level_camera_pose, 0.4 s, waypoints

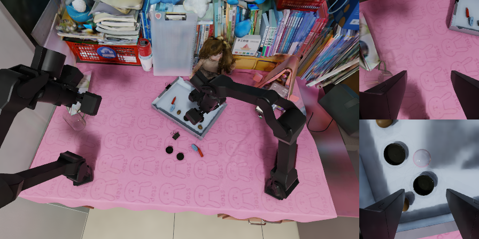R 118 773 476, -11 98 13, 76 0 65, 49. L -300 547 389, 19 86 47, 93 0 -37, 51. Camera 830, 2 87 50, 100 -2 0
R529693369489598513576500565049 L425637347519586547593500463051

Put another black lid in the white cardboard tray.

R505692349494600504554500584050
